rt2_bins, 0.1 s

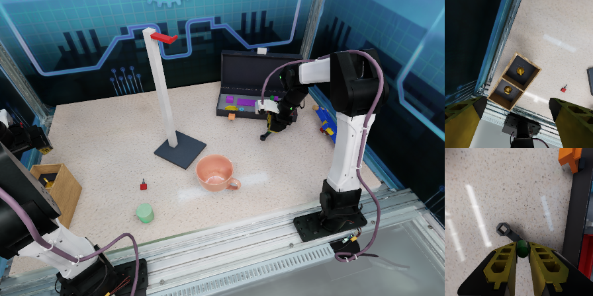R 377 -275 47, 12 36 -93, 97 -26 2, 16. L 261 435 228, 23 10 -97, 37 -93 0, 93. Camera -225 73 694, 64 -17 -75, -26 -96 0

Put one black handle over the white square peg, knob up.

0 128 128 128 128 128 128 255 128 128 128 128 128 128 0
